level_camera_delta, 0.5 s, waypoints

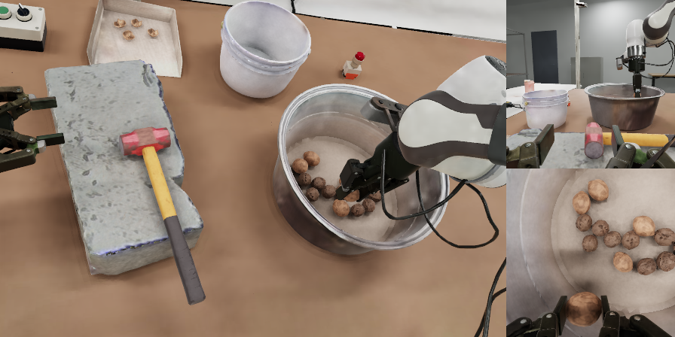R 380 715 423, -22 97 -8, 96 23 16, 41. L -151 646 446, 94 -2 35, 35 1 -94, 66. Camera 847, 22 83 52, 97 -25 0

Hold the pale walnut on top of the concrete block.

R443448521493497531459 L556477521499500502501
